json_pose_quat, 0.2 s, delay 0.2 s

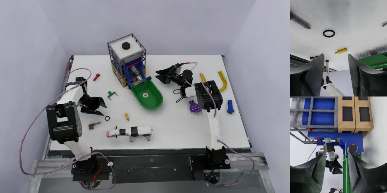R 532 -62 99, 58 81 0, 1 0 -100, 41. L 287 270 71, 2 -26 -96, 97 -24 9, 46. Camera -169 60 981, 52 -3 -86, -3 -100 2
{"right": {"position": [0.532, -0.062, 0.099], "rotation": [0.673, -0.673, 0.214, -0.220], "gripper": 0.041}, "left": {"position": [0.287, 0.270, 0.071], "rotation": [0.111, 0.785, 0.605, -0.073], "gripper": 0.046}}

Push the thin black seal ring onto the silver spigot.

{"right": {"rotation": [0.672, -0.674, 0.214, -0.219]}, "left": {"position": [0.276, 0.269, 0.052], "rotation": [0.082, 0.773, 0.620, -0.105], "gripper": 0.047}}
